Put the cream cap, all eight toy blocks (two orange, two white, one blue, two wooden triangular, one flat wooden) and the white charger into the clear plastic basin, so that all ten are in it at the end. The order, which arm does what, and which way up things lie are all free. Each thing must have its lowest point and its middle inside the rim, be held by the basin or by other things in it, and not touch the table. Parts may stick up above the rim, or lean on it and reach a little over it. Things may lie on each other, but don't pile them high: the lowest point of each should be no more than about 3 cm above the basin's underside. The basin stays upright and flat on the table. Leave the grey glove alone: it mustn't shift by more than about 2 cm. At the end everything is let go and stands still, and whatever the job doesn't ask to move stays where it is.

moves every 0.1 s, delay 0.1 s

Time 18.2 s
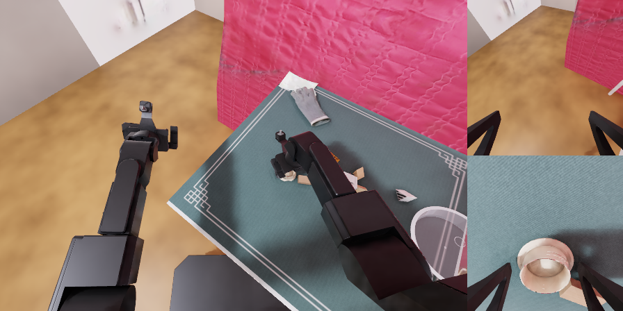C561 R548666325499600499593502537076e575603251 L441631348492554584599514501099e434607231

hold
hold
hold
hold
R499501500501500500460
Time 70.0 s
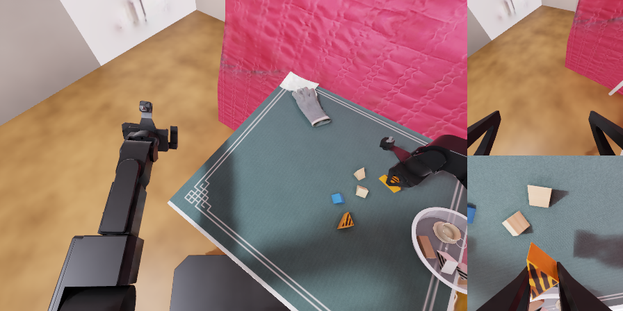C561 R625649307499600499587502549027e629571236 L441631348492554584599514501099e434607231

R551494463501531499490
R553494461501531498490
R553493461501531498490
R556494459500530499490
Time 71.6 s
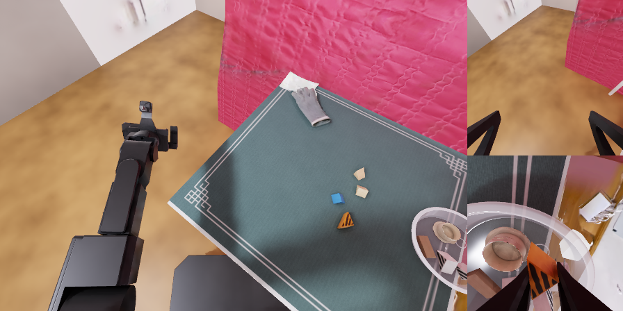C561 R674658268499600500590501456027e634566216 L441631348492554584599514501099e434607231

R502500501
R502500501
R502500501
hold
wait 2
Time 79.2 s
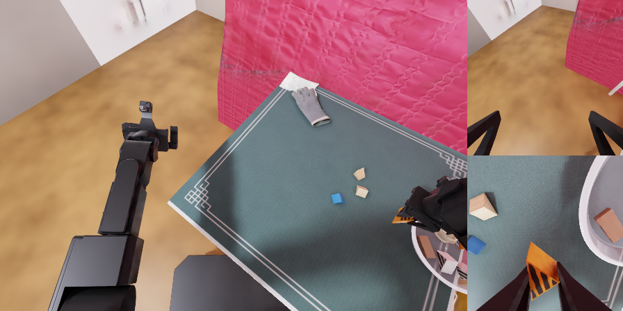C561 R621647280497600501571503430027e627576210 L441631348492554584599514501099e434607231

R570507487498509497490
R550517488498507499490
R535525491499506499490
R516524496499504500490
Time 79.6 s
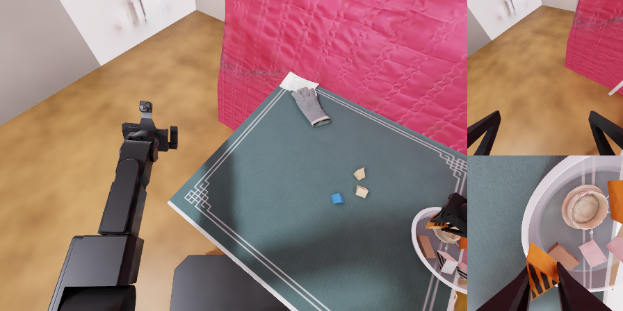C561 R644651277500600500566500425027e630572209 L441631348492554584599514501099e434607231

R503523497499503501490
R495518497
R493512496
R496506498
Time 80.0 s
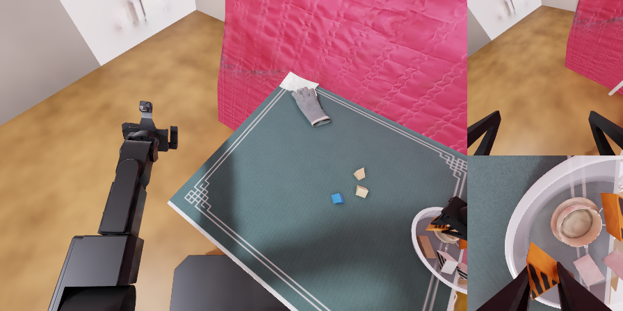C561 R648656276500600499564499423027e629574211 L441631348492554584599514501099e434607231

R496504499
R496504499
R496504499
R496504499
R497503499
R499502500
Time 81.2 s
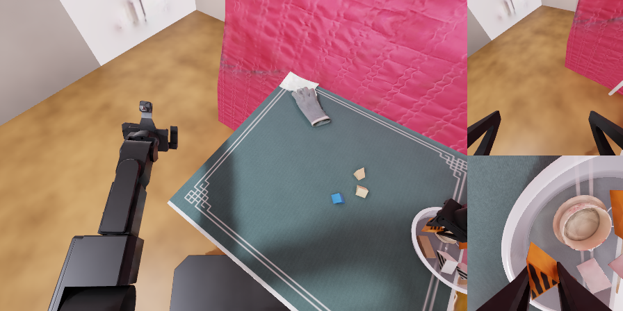C561 R647660276500600501564501423027e628575211 L441631348492554584599514501099e434607231

R500512500
R500509500
R501505500500500499514
R500503499500500500514
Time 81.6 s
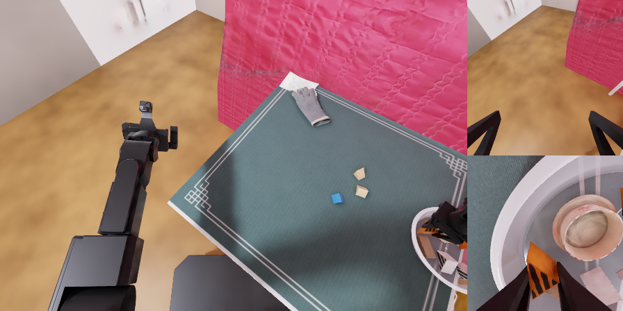C561 R647664276499600501563501423029e626577212 L441631348492554584599514501099e434607231

R499502500500500500510
hold
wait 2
R501492499
R501483499
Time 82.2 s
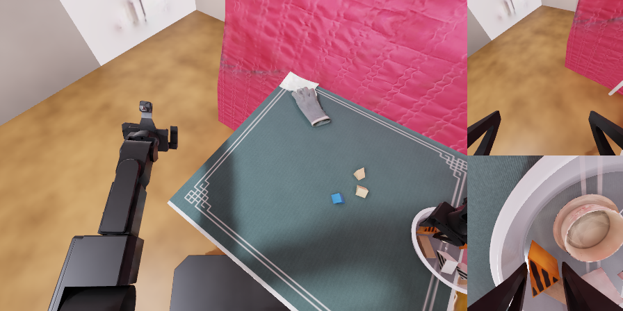C561 R647664276499600501563501422039e627577212 L441631348492554584599514501099e434607231

R492469506500489500500
R489459509501480498500
R482465516502471497518
R470479516501466499518
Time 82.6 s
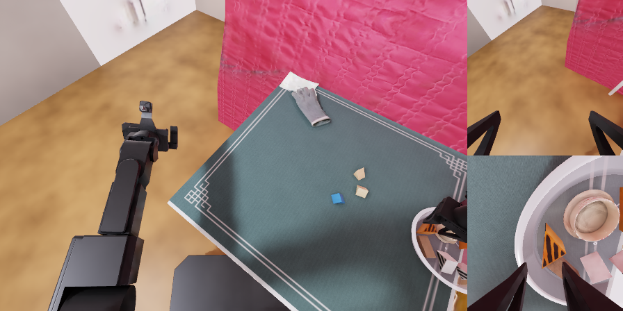C561 R643654278499600501575501434044e630572210 L441631348492554584599514501099e434607231

R466491512499465500509
R469494510499466499500
R477493511500467498500
R477492515501466499500
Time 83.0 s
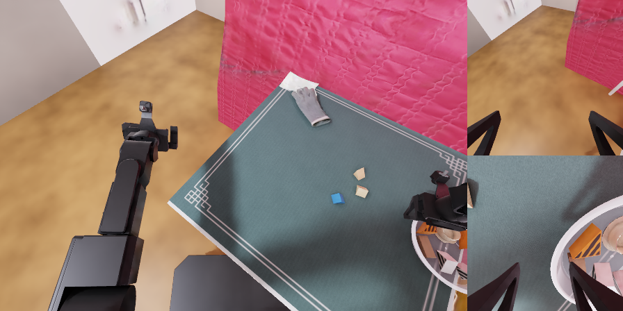C561 R630652281498600499597502477057e634567213 L441631348492554584599514501099e434607231

R479494514501467499500
R479495513501467499500
R479496512501467498500
R480495512501468498500e502497518
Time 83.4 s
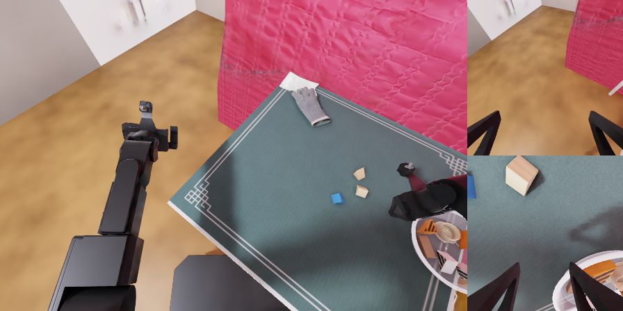C561 R620651286498600500596502526057e636564220 L441631348492554584599514501099e434607231

R479495512500468499500
R478497513500468500500
R477498513501468500500
R479500512500469499500
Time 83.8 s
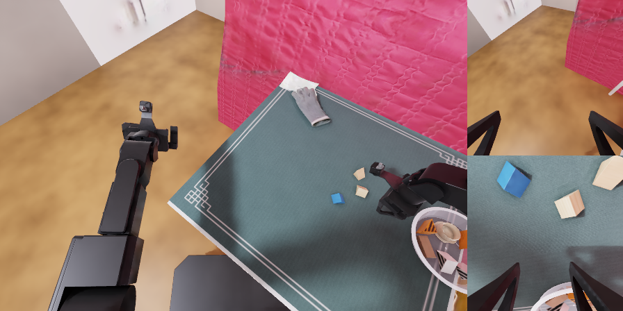C561 R610649291498600500572501569057e636564228 L441631348492554584599514501099e434607231

R477502511499469499500
R472503514500469500500
R467505515500469500500
R465506515500469500500
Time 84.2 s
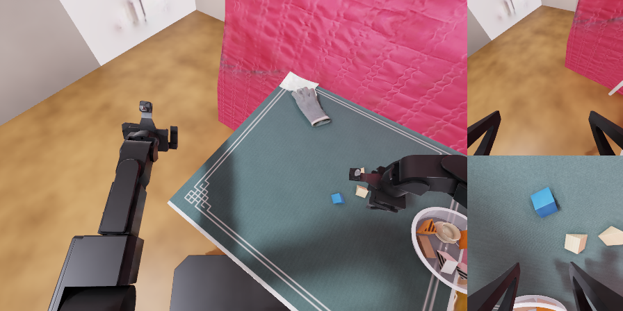C561 R600650296500600500531500595057e633565239 L441631348492554584599514501099e434607231

R467514514500475501500
R472522512500482501500
R487525504499492500500
R497522499
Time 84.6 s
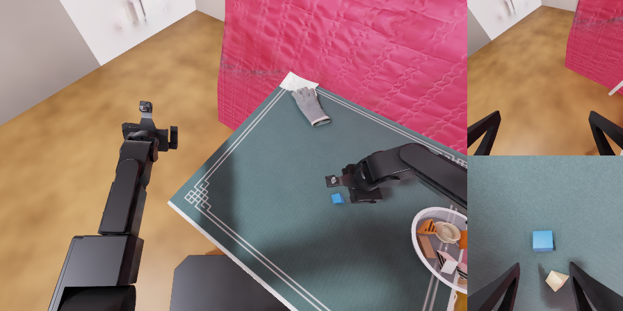C561 R587655302499600501498499600057e627570249 L441631348492554584599514501099e434607231

R506513498
R504505497
R501502499
hold
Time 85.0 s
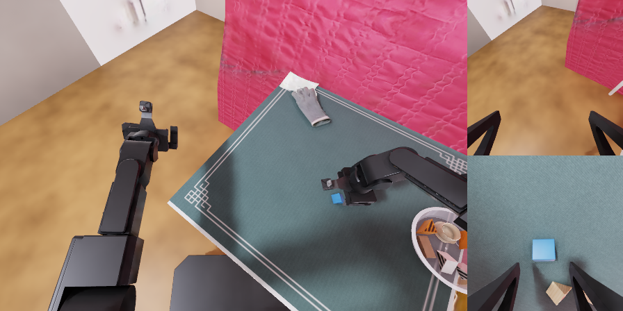C561 R588659301499600500498500600057e625572250 L441631348492554584599514501099e434607231

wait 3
R501507499499499499500
R501512500
R498514500
R498513501
R500510501
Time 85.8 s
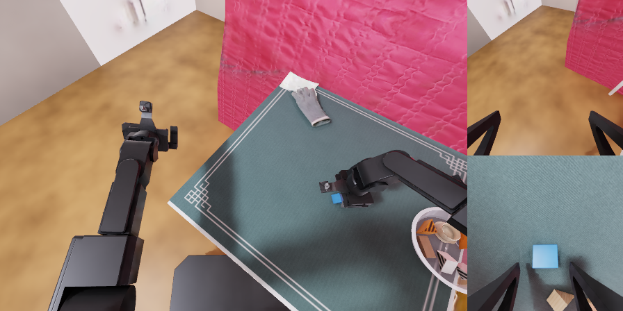C561 R588664301500600499497501600057e623573251 L441631348492554584599514501099e434607231

R501507501
R501503502
R500501502
R499501502
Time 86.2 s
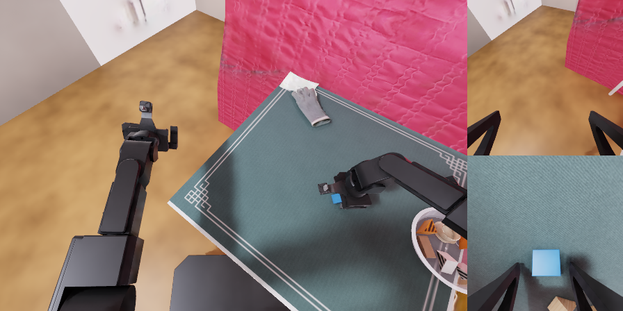C561 R588666301500600499498501600057e622574252 L441631348492554584599514501099e434607231

R499501502
hold
hold
hold
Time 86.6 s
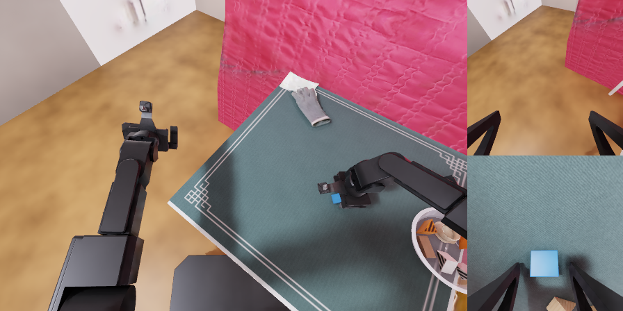C561 R588666301500600499497501600057e622574252 L441631348492554584599514501099e434607231

hold
R500501500500500499460
R500500500500500499460
R499500500500500500475
R499500500500500500490
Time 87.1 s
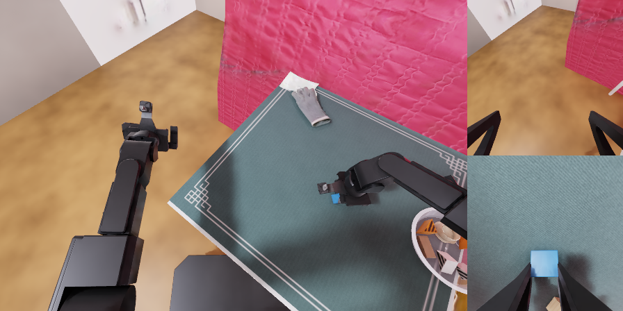C561 R588666301501600499497501600027e622574252 L441631348492554584599514501099e434607231

R499500500500500500490
R499500500500500500490
R500492500500501500490
R500483500501502500490
R508471496502509501490
R520463489501515501490
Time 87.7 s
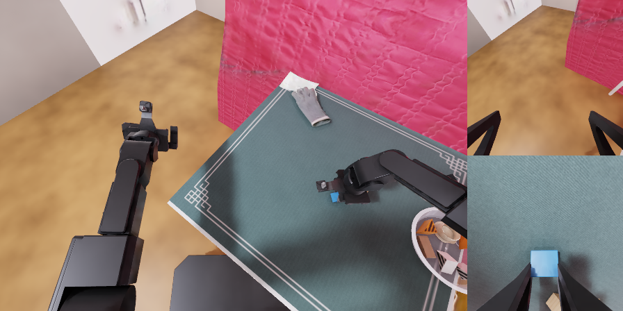C561 R586662302500600499501501600027e623573251 L441631348492554584599514501099e434607231

R541470476500522498490
R548476471501528498490
R548486467500530499490
R545491467500530499490
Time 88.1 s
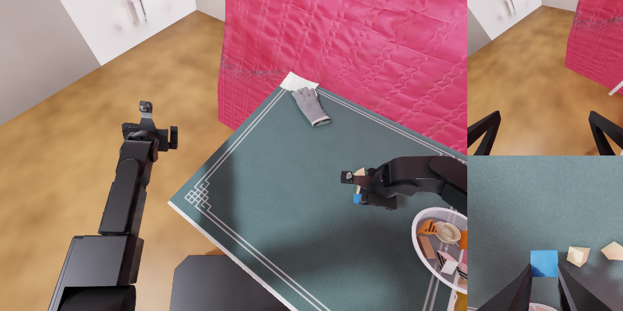C561 R599651294499600500537501593027e633566237 L441631348492554584599514501099e434607231

R543495470500529499490
R541496470499529499490
R544497471499530498490
R544497471500529499490
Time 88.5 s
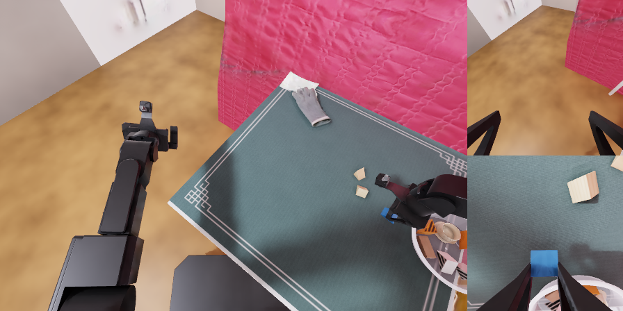C561 R615650282499600499575501566027e639558223 L441631348492554584599514501099e434607231

R546498469500528499490
R551499467499528498490
R548501471498522497490e503486478
R545503474498516497490e502491483
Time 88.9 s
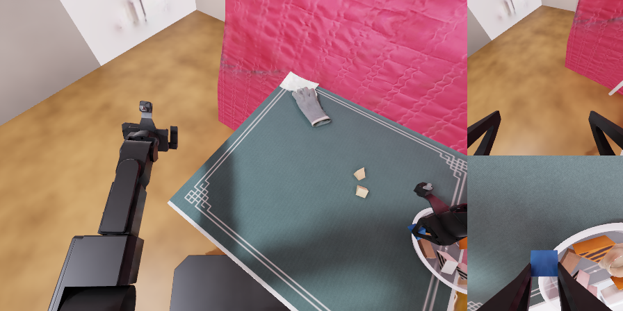C561 R630650271497600500595502531027e641552213 L441631348492554584599514501099e434607231

R531505484500512499490
R523508486499507498490
R513505493500504499490
R506502496
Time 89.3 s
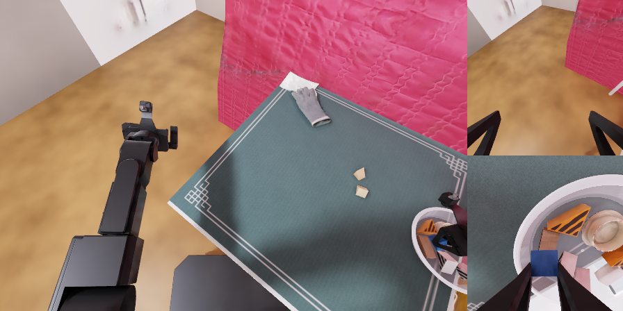C561 R641652265500600500598500518027e642550209 L441631348492554584599514501099e434607231

R502502496
R502502496
R502501496
R502501497
R502501498
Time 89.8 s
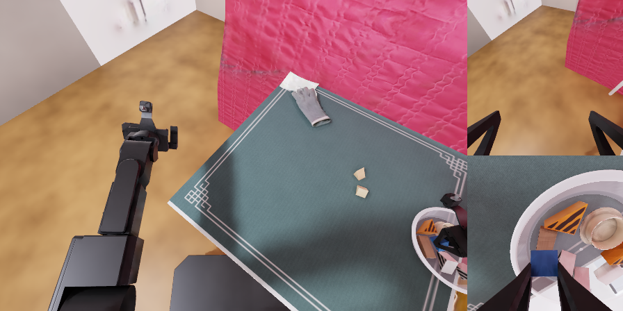C561 R642652265500600500598500517027e642550209 L441631348492554584599514501099e434607231

hold
hold
hold
hold
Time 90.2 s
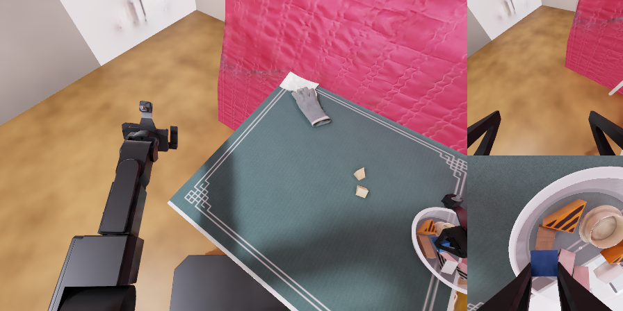C561 R642652264500600500599500517027e641550208 L441631348492554584599514501099e434607231

hold
R500507499
R499513498
R498516499
R498515502
R500508503
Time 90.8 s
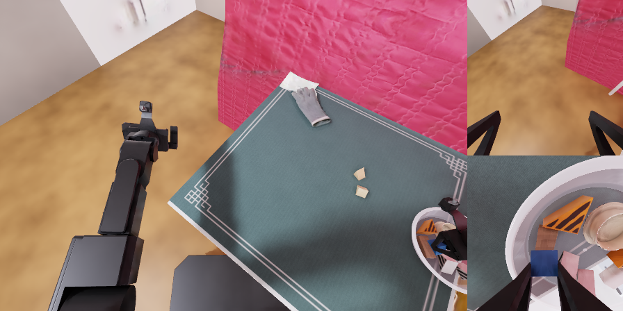C561 R642656263499600500599501515027e640553208 L441631348492554584599514501099e434607231

R500503502
R499501502
R499501502
R499501502
R499501502
R499501502
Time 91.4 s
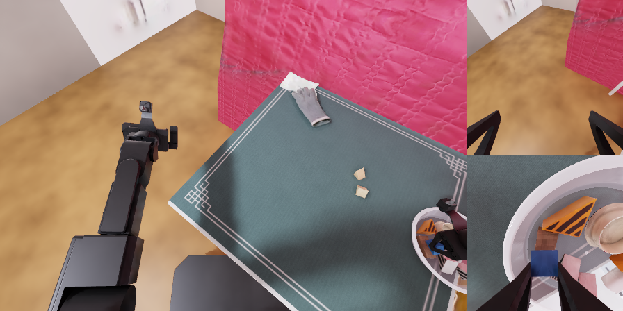C561 R642658263499600500599501515027e640554209 L441631348492554584599514501099e434607231

R499501502
hold
hold
hold
